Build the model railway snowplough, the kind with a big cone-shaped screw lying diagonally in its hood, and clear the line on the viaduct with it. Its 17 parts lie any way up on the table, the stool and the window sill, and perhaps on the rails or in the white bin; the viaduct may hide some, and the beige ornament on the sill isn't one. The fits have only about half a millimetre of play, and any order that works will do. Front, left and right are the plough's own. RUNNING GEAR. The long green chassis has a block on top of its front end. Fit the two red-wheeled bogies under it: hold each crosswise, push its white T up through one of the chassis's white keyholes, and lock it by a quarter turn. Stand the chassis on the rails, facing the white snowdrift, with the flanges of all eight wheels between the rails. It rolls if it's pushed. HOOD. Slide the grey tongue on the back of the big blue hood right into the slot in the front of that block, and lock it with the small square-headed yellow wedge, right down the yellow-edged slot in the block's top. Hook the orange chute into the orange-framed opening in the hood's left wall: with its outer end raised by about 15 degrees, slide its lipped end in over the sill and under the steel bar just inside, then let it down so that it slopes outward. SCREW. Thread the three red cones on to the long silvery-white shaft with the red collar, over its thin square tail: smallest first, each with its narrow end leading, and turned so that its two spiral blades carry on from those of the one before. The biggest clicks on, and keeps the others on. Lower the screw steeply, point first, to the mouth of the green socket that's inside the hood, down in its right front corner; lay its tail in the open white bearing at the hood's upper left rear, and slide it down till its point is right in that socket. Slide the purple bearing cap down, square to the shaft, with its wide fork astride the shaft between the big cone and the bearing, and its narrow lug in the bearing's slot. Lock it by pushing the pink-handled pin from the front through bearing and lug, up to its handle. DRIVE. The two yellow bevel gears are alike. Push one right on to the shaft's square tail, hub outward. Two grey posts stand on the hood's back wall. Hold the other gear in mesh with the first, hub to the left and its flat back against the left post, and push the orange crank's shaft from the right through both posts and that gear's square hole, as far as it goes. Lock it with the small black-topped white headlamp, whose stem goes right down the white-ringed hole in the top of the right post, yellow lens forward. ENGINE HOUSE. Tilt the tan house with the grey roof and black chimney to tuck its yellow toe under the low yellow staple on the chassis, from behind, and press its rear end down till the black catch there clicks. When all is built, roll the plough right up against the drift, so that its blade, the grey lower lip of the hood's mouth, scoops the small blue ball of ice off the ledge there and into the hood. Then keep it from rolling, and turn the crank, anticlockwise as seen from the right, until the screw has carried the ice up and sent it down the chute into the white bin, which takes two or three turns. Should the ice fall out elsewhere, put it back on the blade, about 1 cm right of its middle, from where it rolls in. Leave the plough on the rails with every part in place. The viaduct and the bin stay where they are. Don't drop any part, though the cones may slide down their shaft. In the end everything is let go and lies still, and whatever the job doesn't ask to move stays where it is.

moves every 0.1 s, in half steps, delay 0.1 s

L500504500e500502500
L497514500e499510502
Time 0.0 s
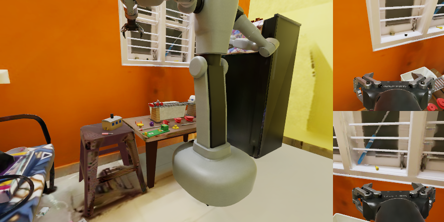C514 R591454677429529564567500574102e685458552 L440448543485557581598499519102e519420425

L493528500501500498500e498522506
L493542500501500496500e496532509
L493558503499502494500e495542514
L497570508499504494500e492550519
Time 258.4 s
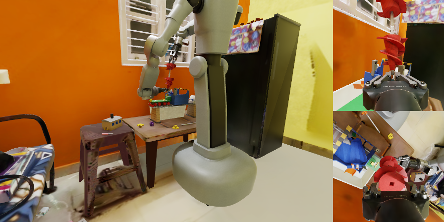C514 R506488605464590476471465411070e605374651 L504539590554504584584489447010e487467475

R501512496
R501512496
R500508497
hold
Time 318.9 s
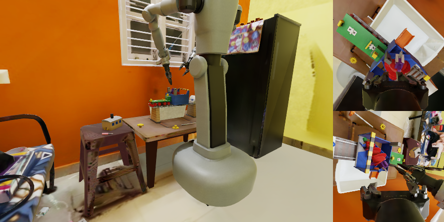C514 R533505648440572466449432447078e648397653 L511531622528595486530505595021e467396570

L487498481498488496500
L490496483499490494500
L488498486498490496500
L489498487498490496500
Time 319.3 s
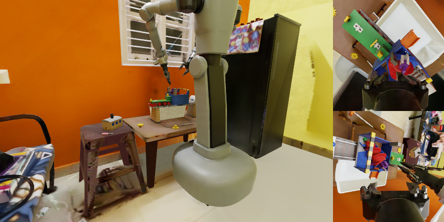C514 R533505648440572466449432447078e648397653 L508530618532594487522506597021e462395565

L491500489498494496500
L491500489500494497500
L493500490500494497500
L493500490500494497500
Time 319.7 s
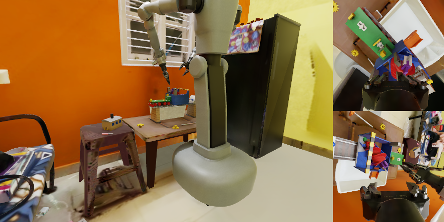C514 R533505648440572466449432447078e648397653 L507530616535593488517506598021e460395562

L494500491498494499500
L496500492498494499500
L493500493500494497500
L493500493
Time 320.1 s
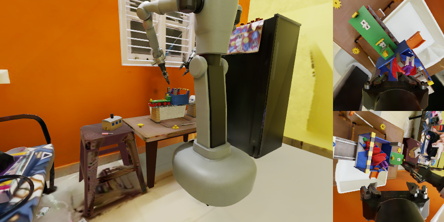C514 R533505648440572466449432447078e648397653 L506529614538592489513507599021e458395559

L493500493498496499500
L496498492500496497500
L493498493500494497500
L493500493498494499500
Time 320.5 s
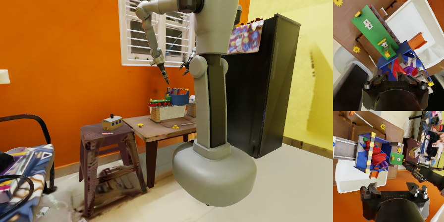C514 R533505648440572466449432447078e648397653 L504529613540591489510507599021e457395557

L495500494498496499500
L493500493500496497500
L493500493500496497500
L496502495
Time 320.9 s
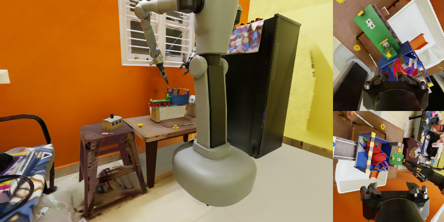C514 R533505648440572466449432447078e648397653 L503528612542590490507507599021e456395555

hold
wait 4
L501502498498496499500e498502499
L502504497498490496500e496504492
L497508493499480492500e488510482
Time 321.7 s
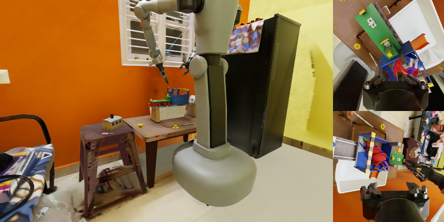C514 R533505648440572466449432447079e648397653 L504529611543590491505508600021e455396554

L493514490497468488500e482514470
L489518485494460484500e479520460
L482520487494452481500e478522452
L468524487494444481500e475524443
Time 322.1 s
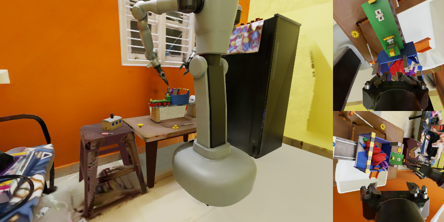C514 R533505648440572466449432447079e648397653 L503531609554584501481512597021e451399547

L453530484493436483500e475524435
L437536477490430483500e477524429
L423542467487426484500e479524423
L405548454485422487500e482522418
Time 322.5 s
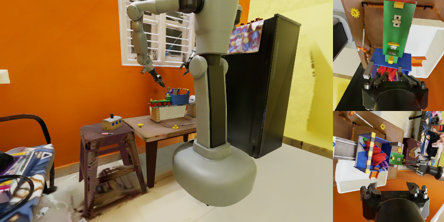C514 R533505648440572466449432447079e648397653 L493537607559576525439522576021e446404534

L385556438484420488500e484520415
L376560416481418492500e488518413
L366566392477416494500e494512412
L368566369476418495500e498508413
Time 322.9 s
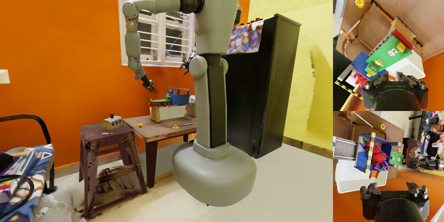C514 R533505648440572466449432447079e648397653 L468548593542577549409535524021e443408516

L371564347475422497500e502506415
L379558328474424499500e505500417
L392554317473428500500e509498423
L413544312473434500500e511496429
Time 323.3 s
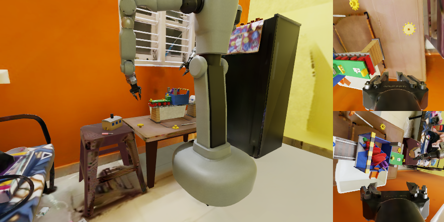C514 R533505648440572466449432447079e648397653 L442561561513585551414536463021e444408499

L428534316474440501500e513492438
L447526327477448501500e512492445
L464518347480456500500e511492454
L475510374484464501500e511492464
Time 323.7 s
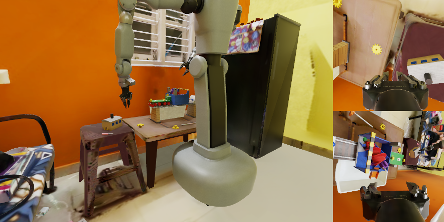C514 R533505648440572466449432447079e648397653 L427567524494593536438525425021e446407486

L485504408488476499500e509492474
L492502445493486500500e505496486
L494500481497494500500e501498496
hold
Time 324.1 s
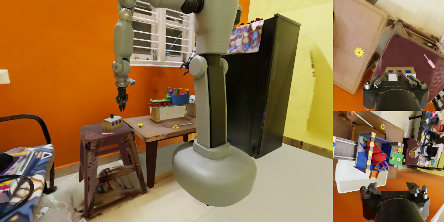C514 R533505648440572466449432447079e648397653 L425568508488595528451519415021e448406481

hold
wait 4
L495502494499498502500e499502502
L480510480496490502500e499508509
L459522461490482503500e496518519
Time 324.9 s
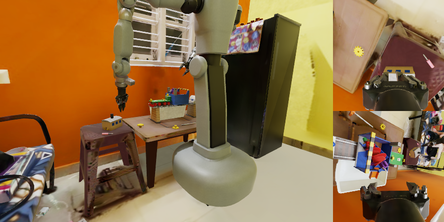C514 R533505648440572466449432447079e648397653 L424569507487595527453518414021e448406482

L446530449486474502500e494528525
L436534442485468504500e496536529
L436538438487464505500e499542529
L444540438487460505500e502548528
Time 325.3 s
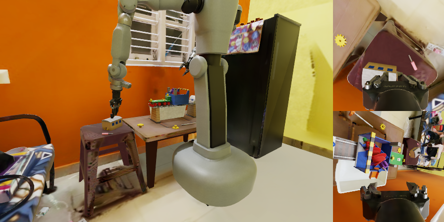C514 R533505648440572466449432447079e648397653 L413575496481597515473510404021e447412486

L453542439489460505500e504552525
L463542449493462503500e508554523
L475540453493464503500e510550517
L481532464495470504500e511544513
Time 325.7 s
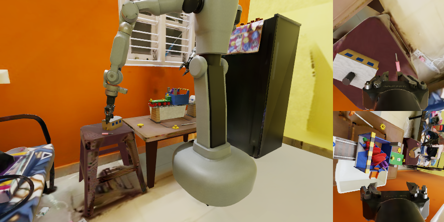C514 R533505648440572466449432447079e648397653 L405584484477597502504503400021e448422491

L490526476499478502500e509534509
L494516484499488502500e507522505
L496506492e503510502
hold
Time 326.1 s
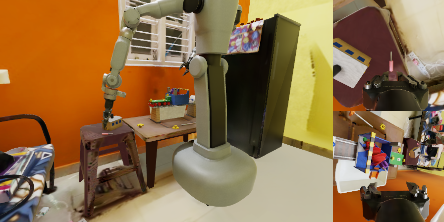C514 R533505648440572466449432447079e648397653 L404588480476597498518502402021e449428493

hold
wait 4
L500510500500500500509
L499518502500500500509
L498520503501500498506
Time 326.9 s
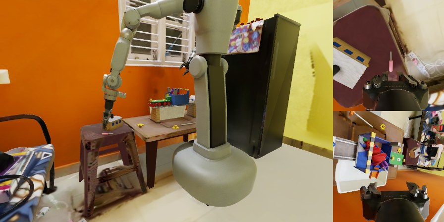C514 R533505648440572466449432447079e648397653 L404589479476597497518501402026e450430494

L493516503
L493514500
L496510502
L499510502
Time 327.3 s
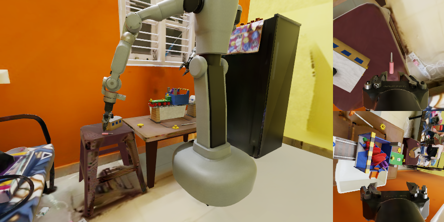C514 R533505648440572466449432447079e648397653 L403593480476597497518502402029e451434495

L497510500
L497510500
L496508502
L496508502
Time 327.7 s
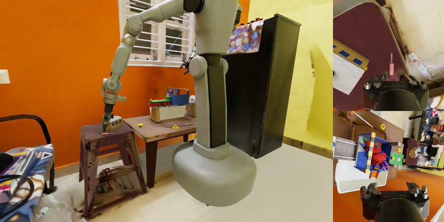C514 R533505648440572466449432447079e648397653 L403595480476597497518502402029e452437496

L498510503
L497510500
L497508500
L497506500
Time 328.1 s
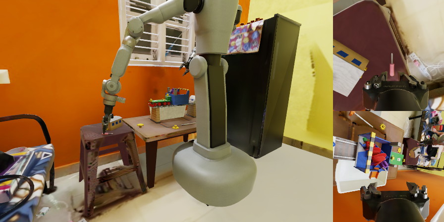C514 R533505648440572466449432447079e648397653 L402597480476597497518502402029e454440497

L498508503
L498510503
L496510502
L497508500
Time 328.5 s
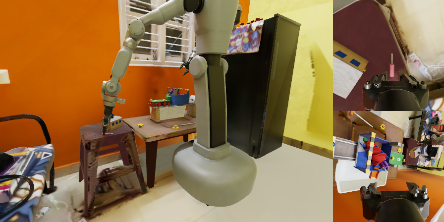C514 R533505648440572466449432447079e648397653 L402599480476597497518502402029e455442497

L497504500
hold
hold
hold
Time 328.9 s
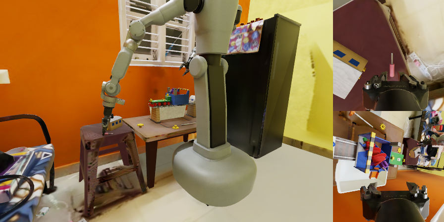C514 R533505648440572466449432447079e648397653 L401599479476597497518502402029e456443497

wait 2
L502500501500500500471
L500500500499500502471
L500500500499500502482
L500500500500500500490
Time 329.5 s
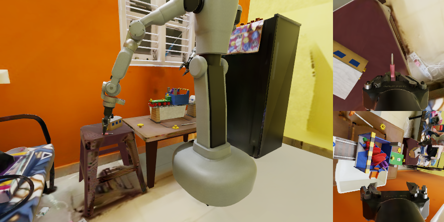C514 R533505648440572466449432447079e648397653 L401599480476597497518502402011e456443497

L500500500500500500490
L500500500500500500490
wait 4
L502488501
L502476501
L500470497
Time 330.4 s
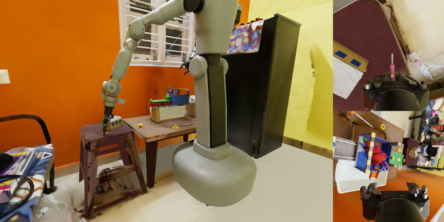C514 R533505648440572466449432447079e648397653 L401598480475597498518502402011e455441497

L503474495
L504474498
L503472500
L504470498
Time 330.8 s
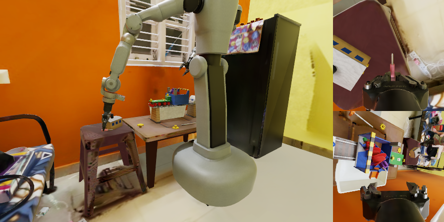C514 R533505648440572466449432447079e648397653 L401592480475597498518502402011e451434495

L504474498
L504486498
L503496500
hold
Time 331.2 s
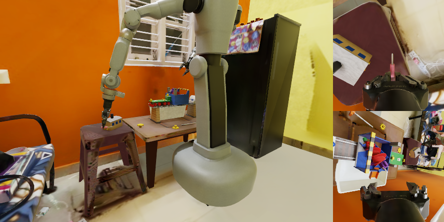C514 R533505648440572466449432447079e648397653 L401588480476597498518502402011e450429494

hold
L498498496
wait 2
L507500505500500497490e499498502
L530504526496506492490e495492507
L563506560493512485490e491484516
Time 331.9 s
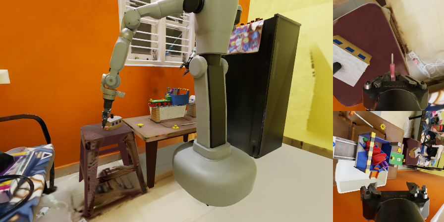C514 R533505648440572466449432447079e648397653 L403588480477597496517500401011e449428494

L592502598495518479490e488474523
L609490619495528477490e485466528
L618474634493536478490e484460530
L616454647494542481490e484454530
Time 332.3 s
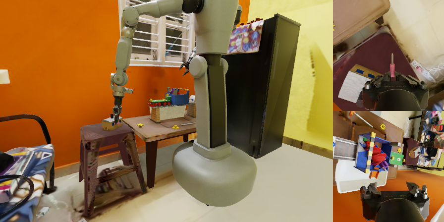C514 R533505648440572466449432447079e648397653 L419586499489599493500493400011e447423498

L609432654495548487490e485448528
L592412654497554493490e487444525
L575398649500556500490e489442522
L557390641501554508490e493444517
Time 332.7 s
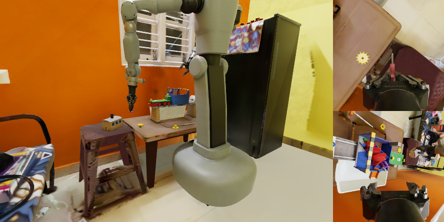C514 R533505648440572466449432447079e648397653 L436571529491599491463488408011e444412504

L543386629503550512490e493448513
L535390613507542515490e497450508
L525402592508536516490e499458504
L520424568505526513490e499470502
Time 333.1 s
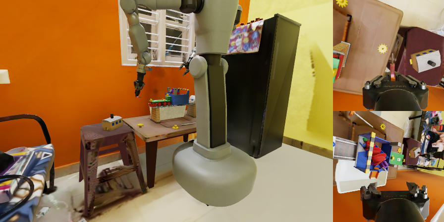C514 R533505648440572466449432447079e648397653 L442548553477597499436484425011e443402506

L514454539504516508490e499482502
L510482517503508502490e500492500
L504496501
hold
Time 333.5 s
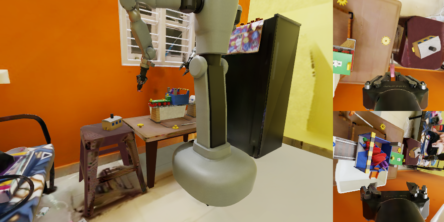C514 R533505648440572466449432447079e648397653 L444540561472596504430482431011e443398506

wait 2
L509498509500502500490
L516498519498506499490
L521496525498508499490
L521496522500508500490
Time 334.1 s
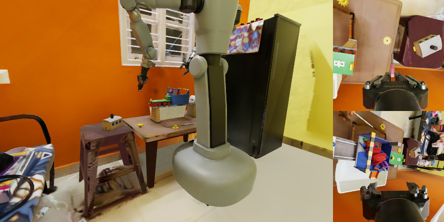C514 R533505648440572466449432447079e648397653 L446539563473596504428482433011e443398508

L522498521500508500490
L523498523499508502490
L521498525499508502490
L521498522498508499490
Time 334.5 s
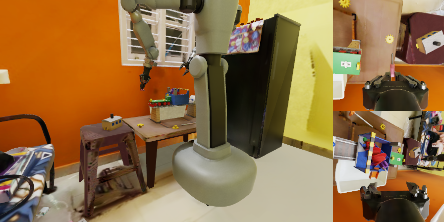C514 R533505648440572466449432447079e648397653 L449538568472596505424481437011e443398513

L519498518498506499490
L519498521500506500490
L523498523500508500490
L522498521498508499490
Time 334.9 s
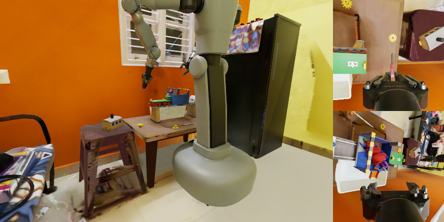C514 R533505648440572466449432447079e648397653 L453538572472596506421481441011e443398518

L521496522498508499490
L520496524500508500490
L520498524500508500490
L520498520500508500490
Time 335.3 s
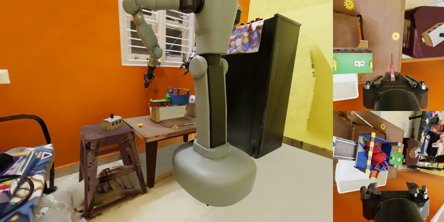C514 R533505648440572466449432447079e648397653 L457537576473596507418481446011e444398523

L520498520497508500490
L521498522497508500490
L520498524500508500490
L518498520500508500490
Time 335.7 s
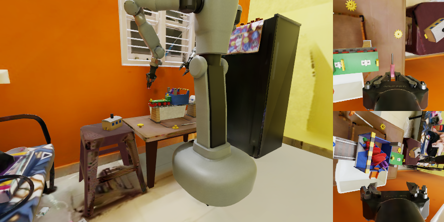C514 R533505648440572466449432447079e648397653 L461536581473596508415480451011e445398528

L519498521498508499490
L521496525498508499490
L518498523499508502490
L517498522499506502490
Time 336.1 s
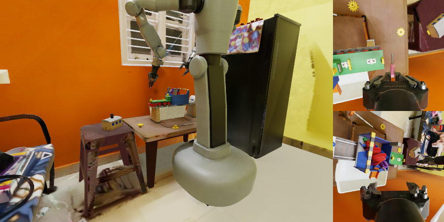C514 R533505648440572466449432447079e648397653 L465536585473596509413480456011e446398532

L518498520500506500490
L517498522500508500490
L518498523500508500490
L520498524500508500490
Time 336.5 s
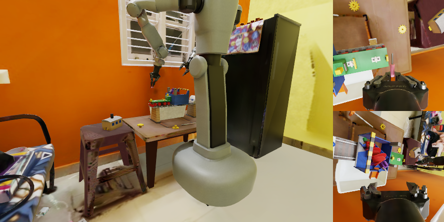C514 R533505648440572466449432447079e648397653 L468535589474596510411479460011e447398536

L520498524497508500490
L520498524497508500490
L519498526500508500490
L516500519500506500490
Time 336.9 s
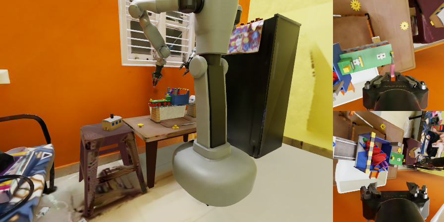C514 R533505648440572466449432447079e648397653 L472534594474596511408479466011e449398541

L518500520500508500490
L519500521500508500490
L520500524500508500490
L520500524500508500490
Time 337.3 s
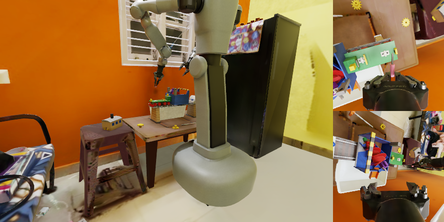C514 R533505648440572466449432447079e648397653 L476534598474596512407479471011e450399545

L520500524500508500490
L520500524500508500490
L521500525500508500490
L519500521500508500490
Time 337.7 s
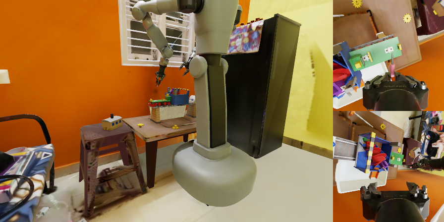C514 R533505648440572466449432447079e648397653 L479534603475596513405478476011e452399549

L519500521500508500490
L521502522500508500490
L521502525500510500490
L521502522498510499490
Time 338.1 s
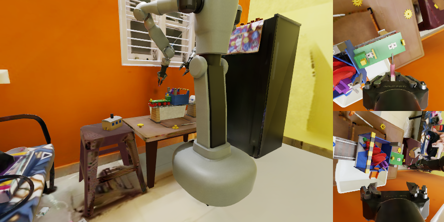C514 R533505648440572466449432447079e648397653 L483534607475596515404478482011e455399554

L520502524500508500490
L521500525500508500490
L523502523500508500490
L518502523501506498490
